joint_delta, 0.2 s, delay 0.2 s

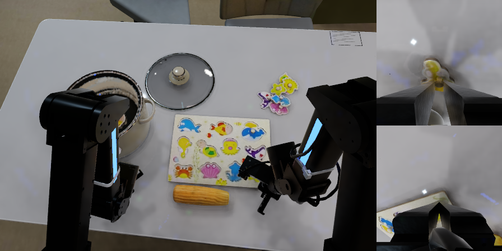R joints 16 121 22 31 2 -45, 239 -175 23, 29 10 -95, -81 55 -19, 0. L joints -16 136 19 49 -21 -51, 231 254 18, 39 30 -87, -62 78 -1, 10. Camera -1 0 850, 46 5 -89, -1 -100 -6

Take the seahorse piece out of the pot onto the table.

R501508494487505500500 L500498500498500500515
